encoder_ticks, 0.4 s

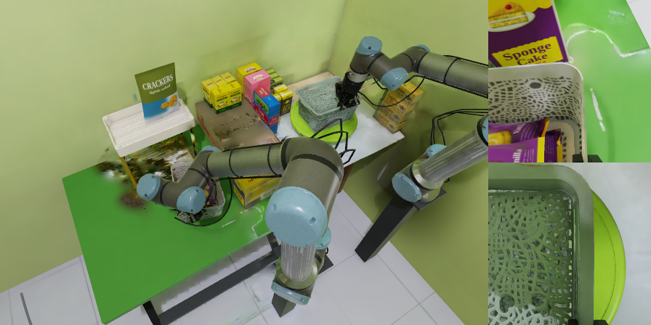R joints 95 -105 119 -111 -91 -82, 389 -141 234, 12 -1 -99, -99 5 -12, 13. L joints 125 -84 119 -109 -112 -37, 308 553 106, 0 -45 -89, -96 24 -13, 4. Camera -256 701 1144, 52 -30 -80, -50 -87 0
3132,853,3402,785,1012,1113,13,3465,1094,3401,805,771,1631,4

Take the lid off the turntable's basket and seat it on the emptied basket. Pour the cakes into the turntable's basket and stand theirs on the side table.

3134,851,3398,788,1010,1117,0,3464,1094,3401,805,772,1629,0
